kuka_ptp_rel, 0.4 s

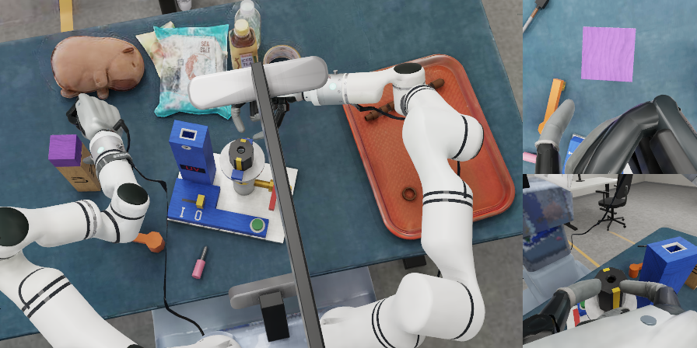R joints 75 -78 -15 -46 -114 67 105, 413 -35 259, -67 65 -36, 70 71 -2, 20, tips 3 98 120, -13 117 149, -14 79 83, -30 81 74, -49 81 77. L joints -70 -64 -24 -109 -20 71 109, 479 275 227, -3 33 -94, 99 -14 -8, 74, tips 9 78 137, 25 143 148, 27 71 84, 38 79 72, 51 86 60. Camera -53 46 1417, 31 -7 -95, -22 -98 0

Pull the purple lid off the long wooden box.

R: GRIP(25.8)
L: PTP_REL {A1 16.70, A2 13.13, A3 -7.09, A4 0.30, A5 5.57, A6 -25.84, A7 -8.09}
L: GRIP(81.4)
